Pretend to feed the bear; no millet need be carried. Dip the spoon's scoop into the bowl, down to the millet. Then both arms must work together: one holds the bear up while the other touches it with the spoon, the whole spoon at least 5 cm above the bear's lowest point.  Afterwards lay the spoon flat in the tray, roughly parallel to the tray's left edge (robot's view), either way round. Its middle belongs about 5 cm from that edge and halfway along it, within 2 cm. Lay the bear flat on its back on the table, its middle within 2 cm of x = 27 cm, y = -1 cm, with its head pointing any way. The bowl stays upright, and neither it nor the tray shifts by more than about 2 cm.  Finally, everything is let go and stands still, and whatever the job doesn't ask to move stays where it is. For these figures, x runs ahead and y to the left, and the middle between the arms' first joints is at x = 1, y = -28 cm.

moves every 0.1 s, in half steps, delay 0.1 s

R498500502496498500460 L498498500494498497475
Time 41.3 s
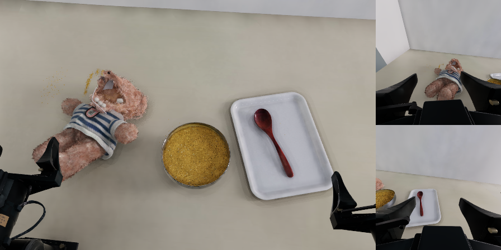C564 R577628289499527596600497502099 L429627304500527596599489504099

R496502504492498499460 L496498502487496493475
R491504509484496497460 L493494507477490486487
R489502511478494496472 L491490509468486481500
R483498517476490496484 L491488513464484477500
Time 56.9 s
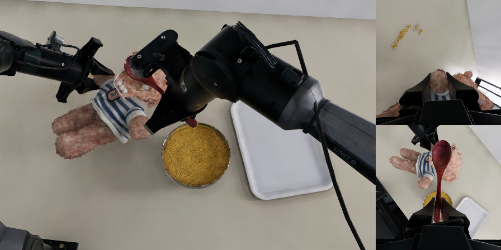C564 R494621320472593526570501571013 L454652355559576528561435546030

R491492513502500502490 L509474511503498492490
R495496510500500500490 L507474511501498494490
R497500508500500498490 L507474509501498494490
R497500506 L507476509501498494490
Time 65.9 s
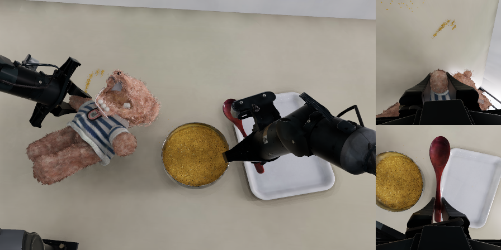C564 R536656311487597522595506530013 L440656340549585519558452566030

R531534515507522509490 L455540488495488514490
R523534514505518508490 L459542491497488512490
R517530513507514507490 L463542493497490512490
R505516514506508505490 L468538497497492510490
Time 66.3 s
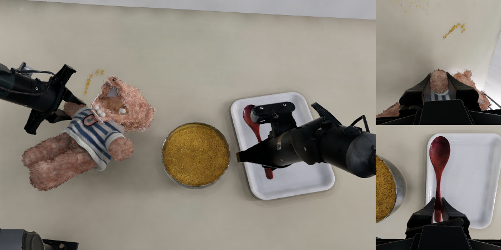C564 R544665311488597522598509515013 L437659338546587518557455569030

R497512516508502505490 L474536500499494510490
R491510517508500505490 L476536500501494510490
R491510517508500505490 L476536502501494510490
R491506515508498503490 L478534502501494508490
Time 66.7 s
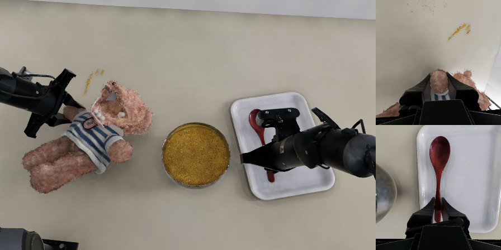C564 R546670311488597522599510509013 L436662337545588517557457570030

R489500515508496503490 L480530504501494508490
R487500515508496503490 L480528504501494508490
R485500515508494503490 L478530504501492508490
R485502515510494503490 L478530502501492508490
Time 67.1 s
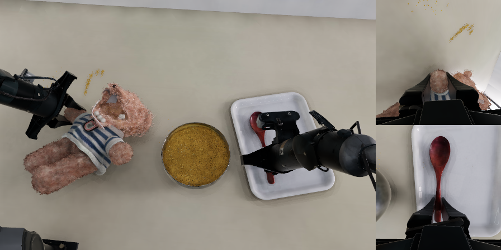C564 R547673311488597522599510509013 L436664337545588517557457570030

R485500515510494503490 L480528502501494508490
R487498511508494503490 L480526502501494508490
R489496507504494502490 L480524502501494508490
R488494505504494502490 L480522502501494508490
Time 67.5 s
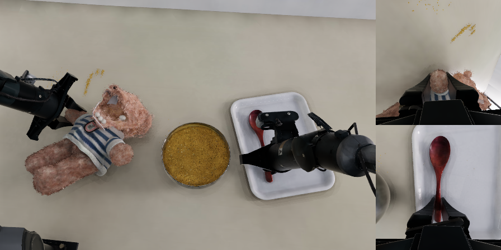C564 R546674312487596525599511509013 L436665337544588517557457570030

R488494505504494502490 L480520502501494506490
R488494505504494502490 L480520502501492506490
R488494505504494500490 L480520502501492508490
R488494505504494500490 L480518500501494508490
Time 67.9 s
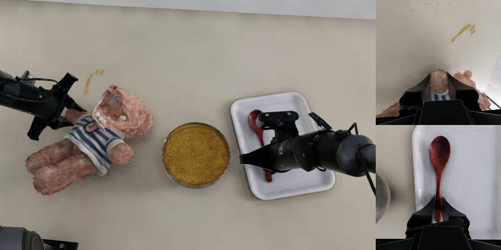C564 R546674312487596524599511509013 L436666337545588518557457570030

R488494505504494502490 L480518500501494508490
R488494505504494502490 L480518502501494508490
R488494505504494500490 L480518502501494508490
R488494505504494500490 L480518502501494508490
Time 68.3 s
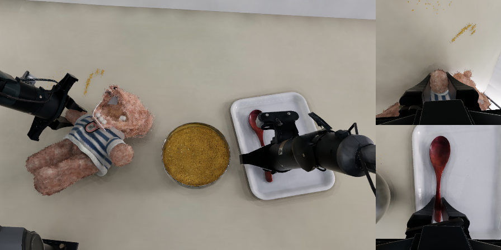C564 R546674312487596525599511509013 L436666337545588518557457570030

R488494505504494502490 L480518502501494508490
R488494503504494502490 L480518502501494508490
R488494505504494502490 L478518502501494508490
R488494505504494500490 L482516502501494506490
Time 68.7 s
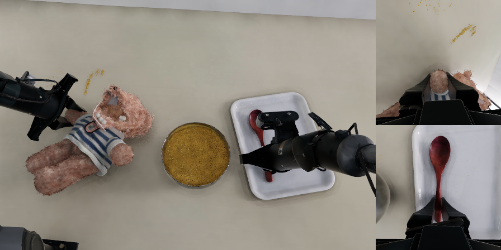C564 R546674312487596525599511509013 L435667338543588518557457570030

R488494505504494500490 L488510499
R488494503502494502490 L490510499
R488494503502494502490 L490510501
R488494503504492500490 L490510499
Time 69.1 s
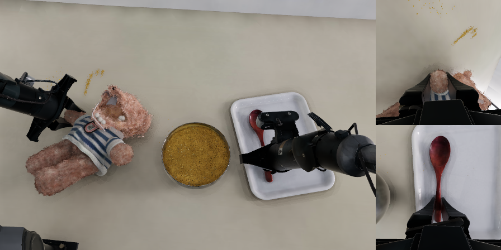C564 R546674312487596525599511509013 L435667338543588519556458571030

R488494503504494500490 L490510499
R488494503502494500490 L490510499
R488494503504494500490 L490510501
R488494503504492500490 L490508501
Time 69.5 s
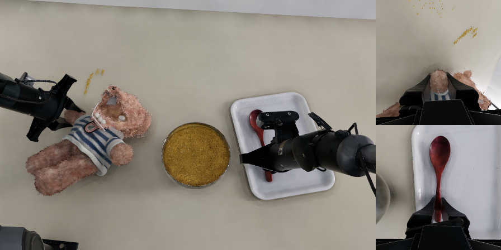C564 R546674312487596525599511508013 L435667338543588519556457571030

R488494503502494500490 L492508499
R488494503502492502490 L492508499
R488494503504492502490 L492508499
R488494503504492500490 L494508499
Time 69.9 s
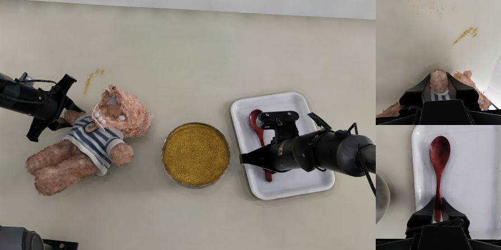C564 R546674312487596525599511508013 L435667338543588519556457571030

R488494503502494500490 L494508499
R488494503502494500490 L494508499
R488494503504494500490 L494508499
R488494503504494500490 L494508499
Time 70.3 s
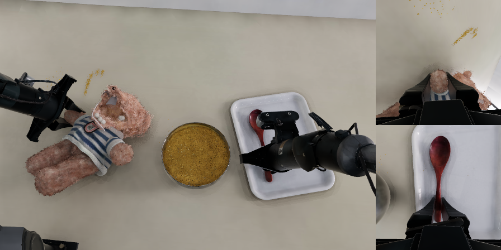C564 R546674312487596525599511508013 L434667338543588519556458571030

R488494503502494500490 L494508499
R488494503502492500490 L494508499
R488494503504492500490 L494506499
R488494503502492500490 L494506499
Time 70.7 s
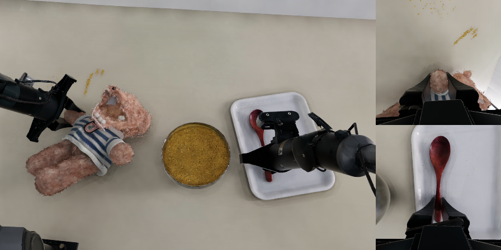C564 R546674312487596525599511508013 L434667338543588519555458572030

R488494503502492502490 L494506499
R488494503502492500490 L494506499
R488494503502494500490 L496506498
R488494503502494500490 L496504498
R488494503504494500490 L496504498
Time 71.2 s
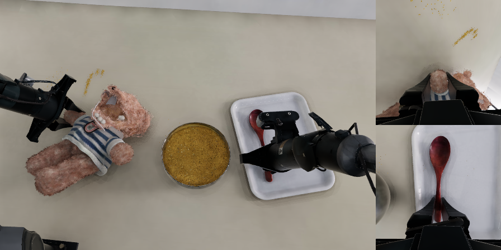C564 R546674312487596525599511508013 L434667338543588519555458572030

R488494503504492500490 L496504498
R488494503502492500518 L496504498498502502540
R488494503502492500518 L496504498498502502540
R488494503502492500514 L496504498500502502533
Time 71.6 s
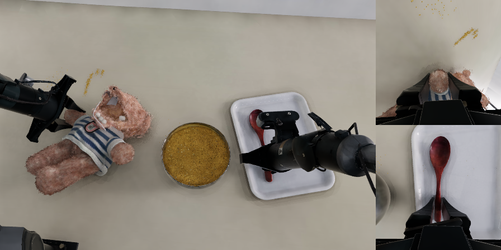C564 R546673313487596525599511508028 L433668338541589519556459572056

R490496501502494500500 L500498500500502500514
R490496501502494500500 L504496500
R490496501502494500500 L504494500
R490496501502492500500 L504494502
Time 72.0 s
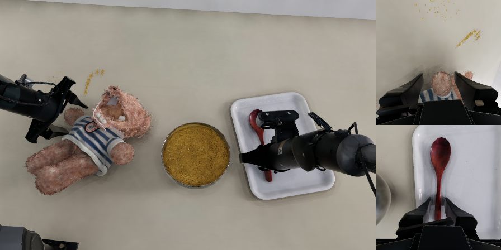C564 R546673313487596525599511508029 L433669337541589519556459572069

R490496501502492500500 L504494502
R490482501502494500500 L498480498
R490468501502494500500 L492466495
R492432499 L479434488
R490396503504494502500 L469406485
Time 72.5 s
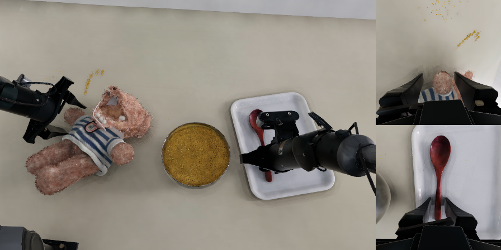C564 R547672310488597522599510508029 L431666336541589519556459572069

R487370511508492503500 L460388483
R487362513510492503500 L456384482
R489386511510494501500 L466404483
R491410509508494501500 L477424484
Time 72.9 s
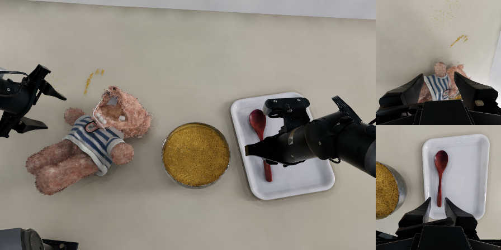C564 R546655311487597522599511508029 L424650334541589520556458571069

R491440509508494501500 L491452489
R489458509508494501500 L498470494
R489468511510494501500 L502480498
R487470513510494503500 L500482500
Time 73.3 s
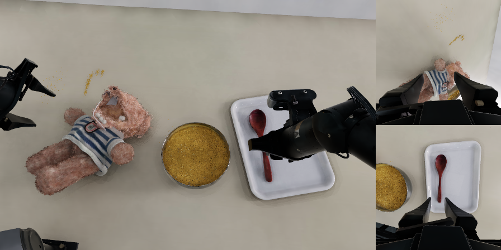C564 R547651310488597521599511508029 L422647333542589519557458571069

R487470515510492503500 L502482502
R485472515510492503500 L502482502
R485472515510492503500 L502482502
R485472513510492503500 L502482502
R485472513510494503500 L502482502
R485472513510494503500 L502484500
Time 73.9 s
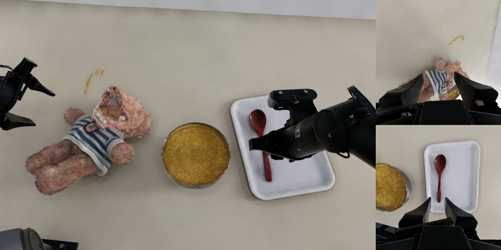C564 R547651310488597521599510508029 L422646333542589519556458571069

R485472513510494503500 L502490500
R485472513510492503500 L500496500
R485472513510492503500
R487476511510494503500
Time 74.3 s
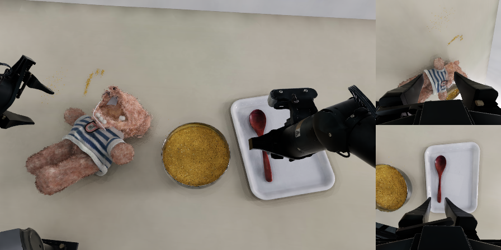C564 R547650311488597522599511508029 L422645333542589519556458571069

R489480509508494501500
R489480509508494501500
R489482507508494501500
R489482507506494501500
R489482507506494501500
R489482509506494501500
R489482509506494501500
R489484507506494501500
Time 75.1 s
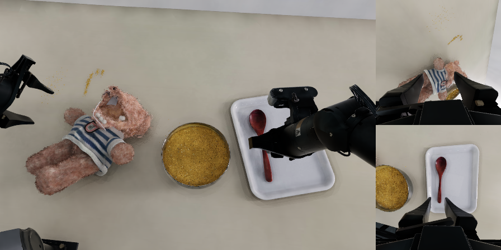C564 R547649311488597522599511508029 L422644333542589519556458571069

R489484507506494501500
R489484507506494501500
R489484507506494501500
R489484507506494501500
R489484507506494501500
R491486507506496501500
R494490504504496502500
R498494502
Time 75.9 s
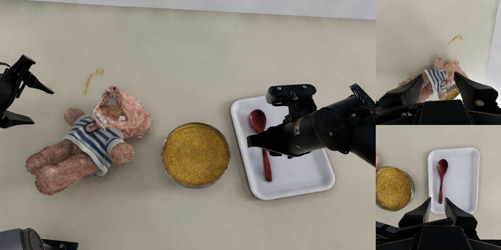C564 R545648312487596524599511510029 L422644333542589519556458571069

R500496502
hold
hold
hold
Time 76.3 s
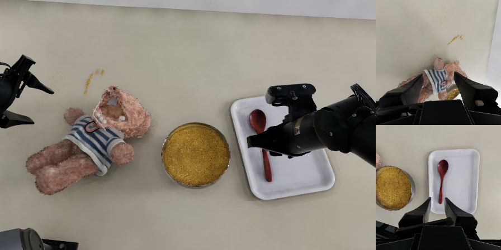C564 R545648312487596524599511512029 L422644333542589519556458571069

hold
hold
hold
hold
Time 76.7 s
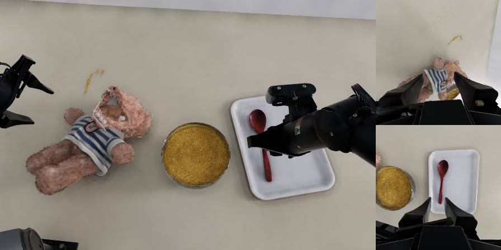C564 R545647312487596525599511512029 L422644333542589519556458571069

hold
hold
hold
hold
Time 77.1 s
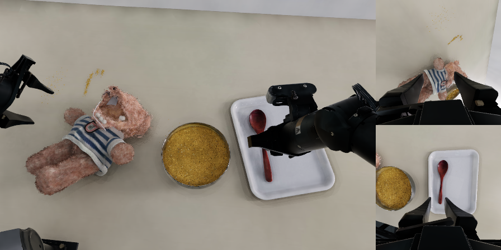C564 R546647312487596525599511512029 L422644333542589519556458571069

hold
hold
hold
hold
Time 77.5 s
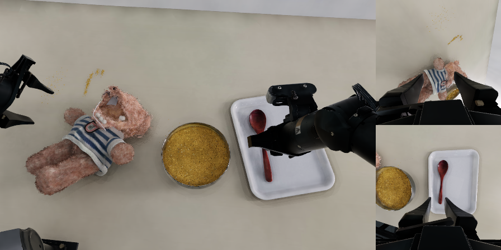C564 R546647312487596525599511512029 L422644333542589519556458571069

done
